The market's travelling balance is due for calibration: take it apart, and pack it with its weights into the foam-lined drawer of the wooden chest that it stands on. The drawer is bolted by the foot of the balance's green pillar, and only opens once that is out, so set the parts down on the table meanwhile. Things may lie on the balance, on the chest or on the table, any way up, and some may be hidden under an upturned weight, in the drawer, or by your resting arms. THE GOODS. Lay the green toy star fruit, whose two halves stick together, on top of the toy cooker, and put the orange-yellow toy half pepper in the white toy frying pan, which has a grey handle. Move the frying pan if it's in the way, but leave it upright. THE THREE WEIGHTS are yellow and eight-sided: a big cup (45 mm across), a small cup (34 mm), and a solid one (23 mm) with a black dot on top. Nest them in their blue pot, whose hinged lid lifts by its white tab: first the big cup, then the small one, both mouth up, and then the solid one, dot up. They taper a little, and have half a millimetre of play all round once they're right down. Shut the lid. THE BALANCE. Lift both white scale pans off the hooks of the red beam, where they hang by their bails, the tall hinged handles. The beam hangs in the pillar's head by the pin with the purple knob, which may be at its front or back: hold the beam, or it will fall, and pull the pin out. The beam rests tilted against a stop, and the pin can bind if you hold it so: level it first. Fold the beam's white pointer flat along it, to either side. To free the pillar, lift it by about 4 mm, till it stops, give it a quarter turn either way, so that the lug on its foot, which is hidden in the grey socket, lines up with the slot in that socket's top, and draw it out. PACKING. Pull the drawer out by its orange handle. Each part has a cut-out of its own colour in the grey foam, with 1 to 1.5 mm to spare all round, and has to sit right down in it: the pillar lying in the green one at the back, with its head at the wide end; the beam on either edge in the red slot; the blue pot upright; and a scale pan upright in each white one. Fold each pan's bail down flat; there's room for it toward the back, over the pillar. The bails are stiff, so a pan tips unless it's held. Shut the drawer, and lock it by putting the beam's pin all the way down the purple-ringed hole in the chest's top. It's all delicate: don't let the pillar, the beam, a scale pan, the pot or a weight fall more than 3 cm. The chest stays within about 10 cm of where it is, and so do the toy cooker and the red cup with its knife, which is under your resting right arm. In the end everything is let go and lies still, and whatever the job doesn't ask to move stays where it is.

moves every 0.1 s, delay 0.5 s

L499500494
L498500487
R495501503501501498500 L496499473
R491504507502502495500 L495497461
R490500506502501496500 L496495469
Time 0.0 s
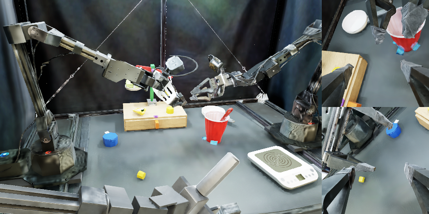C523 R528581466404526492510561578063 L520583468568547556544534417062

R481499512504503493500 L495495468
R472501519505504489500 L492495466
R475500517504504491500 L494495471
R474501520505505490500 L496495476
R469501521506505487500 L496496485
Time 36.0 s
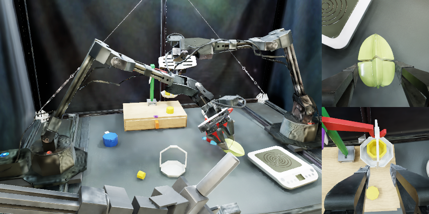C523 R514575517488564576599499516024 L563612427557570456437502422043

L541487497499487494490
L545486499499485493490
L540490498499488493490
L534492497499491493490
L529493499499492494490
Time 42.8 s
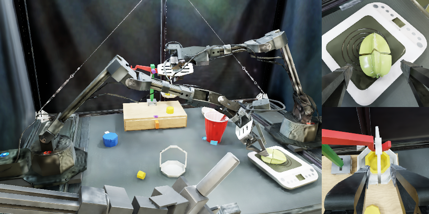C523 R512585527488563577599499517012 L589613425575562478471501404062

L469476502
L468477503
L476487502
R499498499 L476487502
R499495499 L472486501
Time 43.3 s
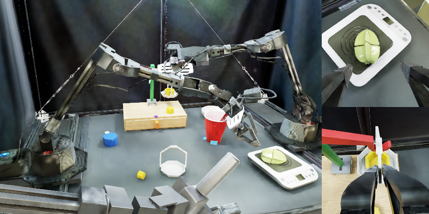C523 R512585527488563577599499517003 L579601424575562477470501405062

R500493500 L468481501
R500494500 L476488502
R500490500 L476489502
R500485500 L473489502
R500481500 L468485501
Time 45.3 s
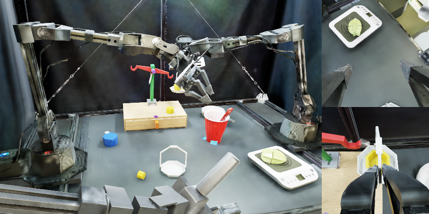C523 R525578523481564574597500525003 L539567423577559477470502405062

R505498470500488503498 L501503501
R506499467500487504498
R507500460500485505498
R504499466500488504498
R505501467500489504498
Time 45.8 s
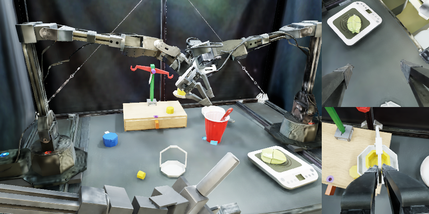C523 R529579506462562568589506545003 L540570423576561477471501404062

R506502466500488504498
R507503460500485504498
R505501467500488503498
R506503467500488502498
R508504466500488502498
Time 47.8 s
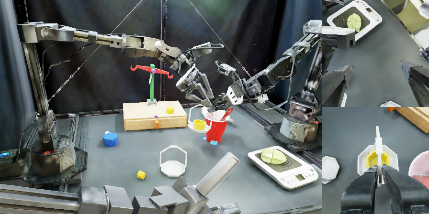C523 R545592451426560530545511589003 L540570424576561477471501404062

R518524487505493496498
R518526487506493496498
R515521488505494497498
R511521494504496497498
R507519497503498498498
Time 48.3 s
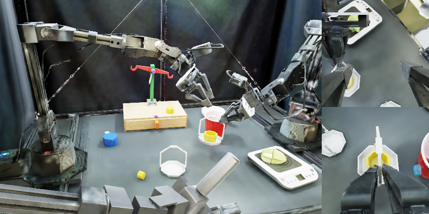C523 R553597442425562525537507593003 L540570424576561477471501404062

R506519500503498498498
R505515499503498499498
R505514499503498499498
R505512500503498499498
R504512501502499499498
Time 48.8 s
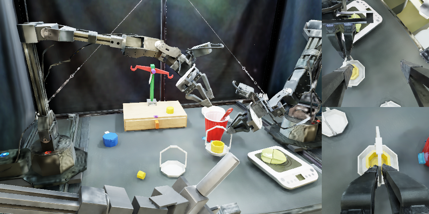C523 R558605438426563523531502595003 L540570424576561478471501404062

R503513501
R503512502
R503509501502499499498
R503507502503499498498
R503506502503499498498
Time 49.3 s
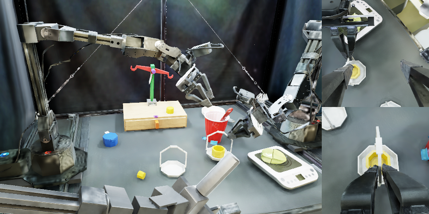C523 R559609437426563522529501596003 L540570424576561478471501404062

R504506503
R503505501
R503504501
R503504502
R503503502
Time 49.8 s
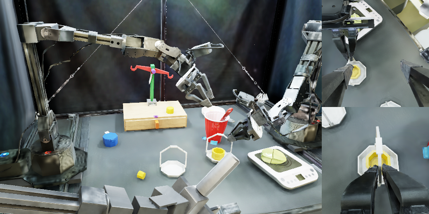C523 R559611437426563522530501596003 L540570424576561478471501404062

R501502502
hold
hold
hold
hold
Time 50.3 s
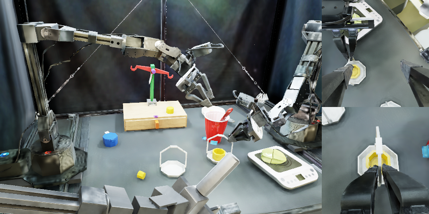C523 R559612437426564523529499596003 L540570424576561478471501404062

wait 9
R500500500500500501521 L495499506500500501464
R500500500499500500521 L490496513500499502464
R501500501500500500516 L482495524500497505477
L477490532501496505495
L477488531501496504500
R503498499 L476487532502496504500
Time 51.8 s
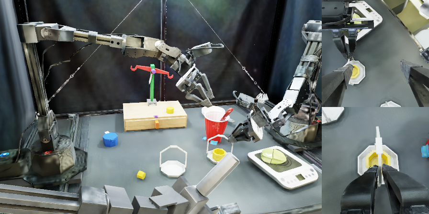C523 R559612437426564523528498596008 L540570423575562477471500404050

R504495498 L475486532501496505500
R505493497 L473487534501496506500
R504495498 L482488524501497503500
R507490497 L481489524502497503500
R510486496499501500500 L479489525502497504500
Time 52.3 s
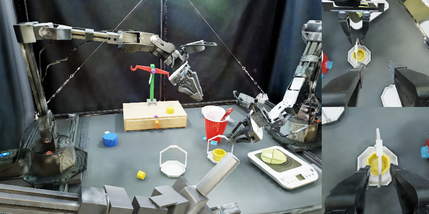C523 R559612437426564523528498596024 L532570435570568480475498403027

R513483495 L474488532501496505500
R508487496 L481490526501496503500
R503485499498502502500 L481490524501497504500
R500481502496504503500 L479488526502497504500
R500477503495505503500 L475489532502496506500
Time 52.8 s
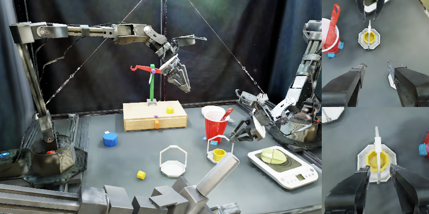C523 R562609437427564523529498596024 L523567446565574484480496402027

R499483500497503502500 L481492526501496504500
R492481505496506503500 L482492524501497504500
R485479512494509504500 L480493527501497505500
R480474518492512505500 L476494534501496507500
R484481514494509503500 L482497526501497505500
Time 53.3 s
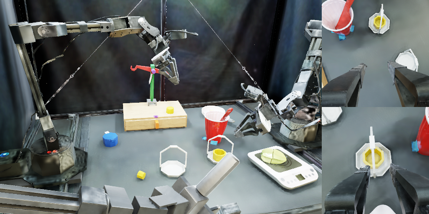C523 R565604438427564525533501594024 L514564458560579488486496401027

R482480515494509504500 L483497525501498505500
R478478520493510505500 L482496528501498506500
R473474526492513506500 L478496535501496507500
R479480518494509504500 L483498527501497505500
R479481517495508504500 L485497525501498504500
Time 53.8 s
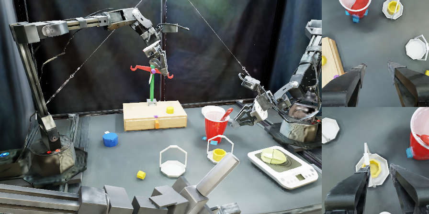C523 R561597443428563529544509590024 L505560470555583493493496400027

R476479520494509505500 L484497528501498505500
R471475528493511506500 L479495535500497507500
R478481521495508505500 L483497527500497506500
R478482521495508505500 L484497526501497505500
R475480523494508506500 L484496530501497505500
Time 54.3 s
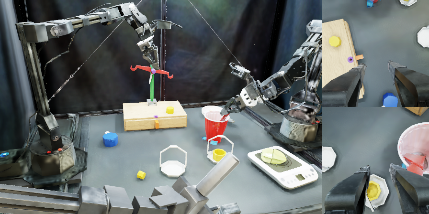C523 R554591452430562535555517582024 L498559480549587495497496400027

R471478529493510507500 L481497535500497507500
R478484523496508505500 L484497528501498505500
R478484521495507505500 L484498527501498505500
R475484524495508505500 L484496529501498505500
R471480531494510506500 L481496534501497506500
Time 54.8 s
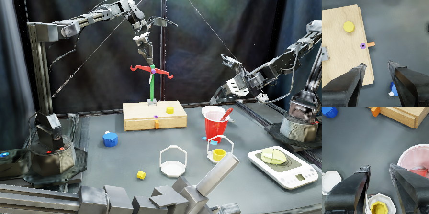C523 R545584461431560539564528571024 L491557493542591498502497400027

R478484524496507505500 L483498527500497505500
R478484524496507505500 L483498526501497504500
R475482525495507506500 L484498528501497505500
R471481532494509507500 L482499533501496505500
R478484526496507506500 L484499525501497504500
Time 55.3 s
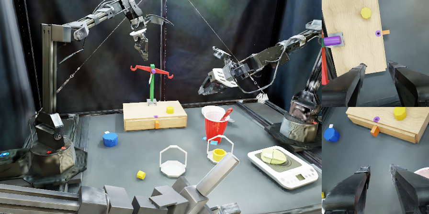C523 R536578473432559544571537559024 L485555506534594500507497400027

R478484525496506506500 L486501519501497503500
R475483526495507507500 L489503517501498503500
R472480533494509508500 L490505518501498503500
R479483526496507507500 L491504513501498502500
R479484526495507507500 L494504508
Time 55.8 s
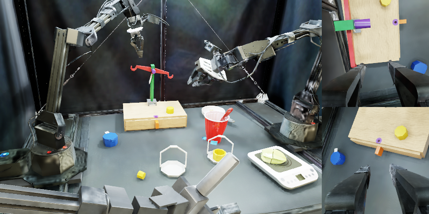C523 R528574484434558548575546548024 L478555518528596502512499401027

R475482528494508508500 L496503504
R472480535493509509500 L498506503
R479485528495507507500 L498505501499500502500
R478485526495507508500 L497504500
R475486527494507509500 L497501499
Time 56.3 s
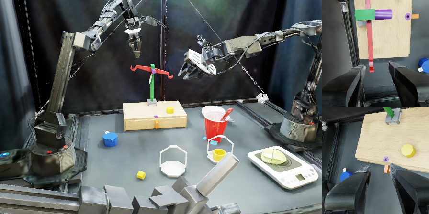C523 R520570493435557550576554537024 L475557525526597504515500401027

R475486530494508509500 L498498499
R481486525496506507500 L498498499
R484488520497505506500 L498498499
R484491516498503505500 L498498499
R485493516498503505500 L499498499
